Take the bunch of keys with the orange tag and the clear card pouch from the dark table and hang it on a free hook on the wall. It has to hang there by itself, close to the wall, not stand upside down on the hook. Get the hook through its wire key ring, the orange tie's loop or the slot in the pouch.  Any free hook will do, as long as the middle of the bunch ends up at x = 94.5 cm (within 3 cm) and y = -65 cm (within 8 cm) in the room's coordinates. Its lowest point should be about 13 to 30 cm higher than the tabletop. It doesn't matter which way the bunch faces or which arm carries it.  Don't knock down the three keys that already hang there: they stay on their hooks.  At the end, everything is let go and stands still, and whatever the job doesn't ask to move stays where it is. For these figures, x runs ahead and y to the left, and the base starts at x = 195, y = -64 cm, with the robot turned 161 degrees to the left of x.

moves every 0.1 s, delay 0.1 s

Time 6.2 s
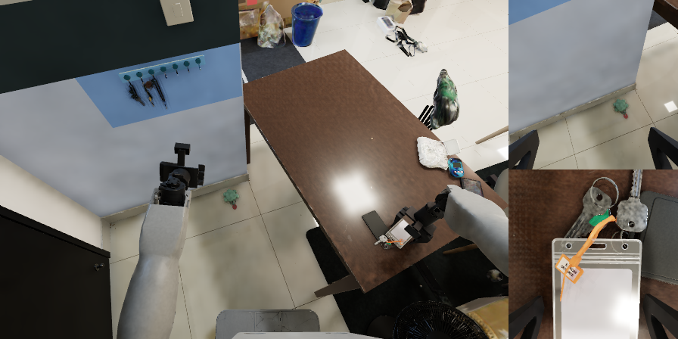C559 R635735320469591475438501579080e636619248 L440684365490562578598518498089e448650214 E500560

R499505503
R499506500
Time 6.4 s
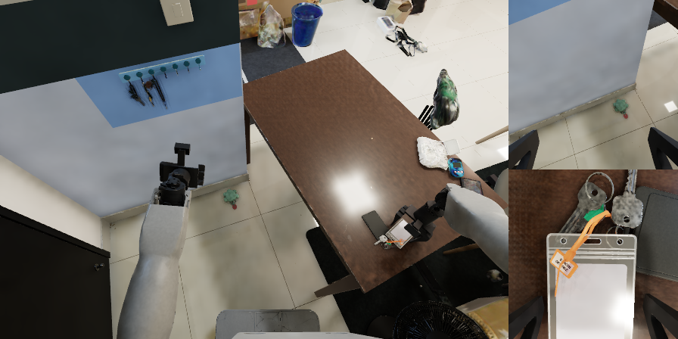C559 R636735322468592476440499580079e636619250 L440684365490562578598518498089e448650214 E500560

R496507500
R500500500
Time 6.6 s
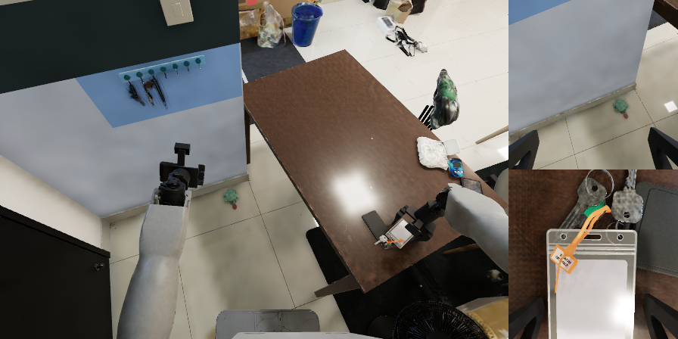C559 R636735321467591476439499579079e635619250 L440684365490562578598518498089e448650214 E500560

R500500500500500500500
hold
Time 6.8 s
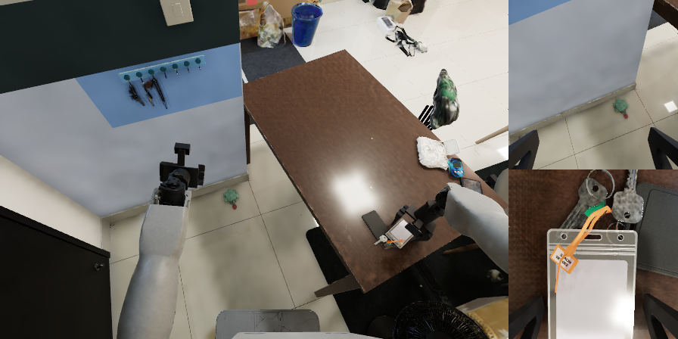C559 R636735322468591475439500579079e635619251 L440684365490562578598518498089e448650214 E500560

R498501500
R498501499500500500495
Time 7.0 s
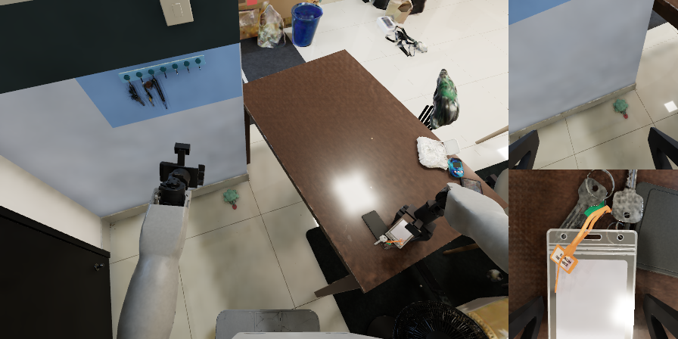C559 R636735322468591475439500579079e635619251 L440684365490562578598518498089e448650214 E500560

R498501500500500500495
R499500500500500500490
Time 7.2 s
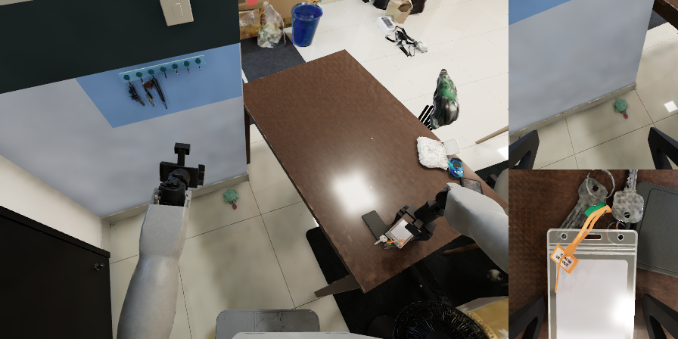C559 R636735322468591475439500579076e635619251 L440684365490562578598518498089e448650214 E500560

R499500500500500500490
R500500500500500500490
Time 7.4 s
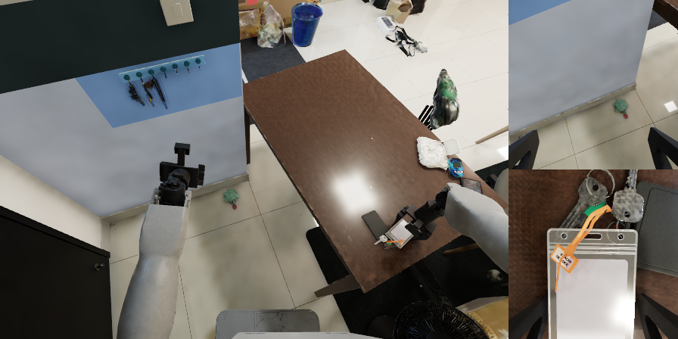C559 R636735322468591475439500579067e635619251 L440684365490562578598518498089e448650214 E500560

R499500500500500500490e504495504
R500500500500500500495e505494504
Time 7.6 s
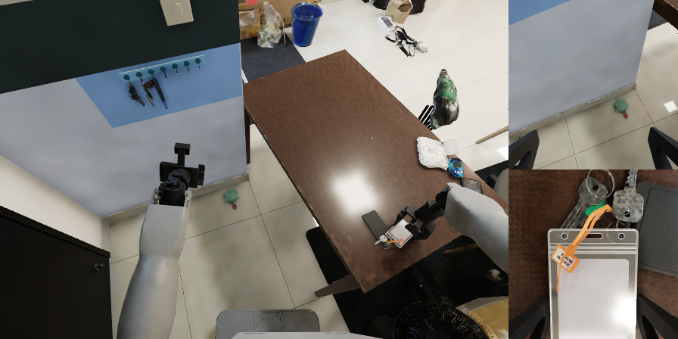C559 R636735322468591475439500579067e636619251 L440684365490562578598518498089e448650214 E500560

R501499501500500500495
R500496500500500500495
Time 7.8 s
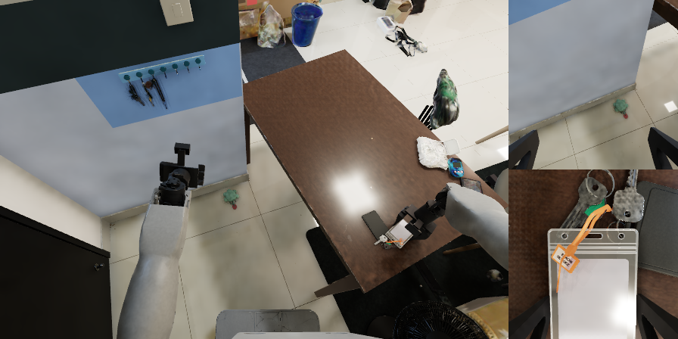C559 R636735322468591476439500579067e636618252 L440684365490562578598518498089e448650214 E500560

R499493500500500500505
R500484498
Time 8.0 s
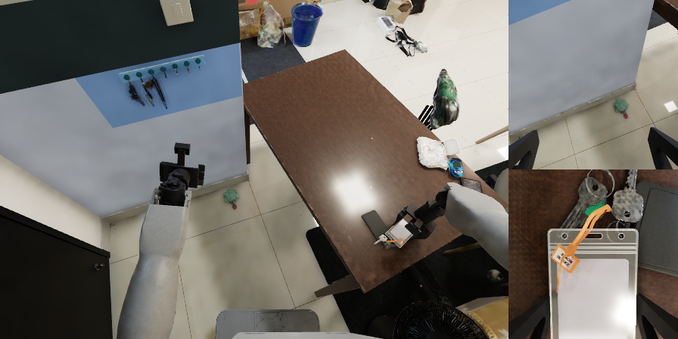C559 R635734322468591476439499579067e637618251 L440684365490562578598518498089e448650214 E500560

R503475499
R507461500
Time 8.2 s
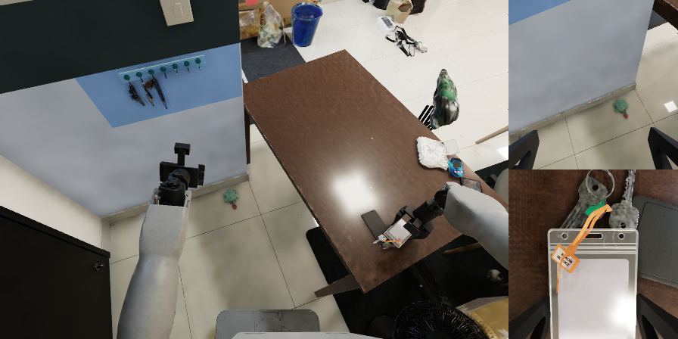C559 R633731322467591475438499579067e639616249 L440684365490562578598518498089e448650214 E500560

R509453498e536465487
R507468499e525473493
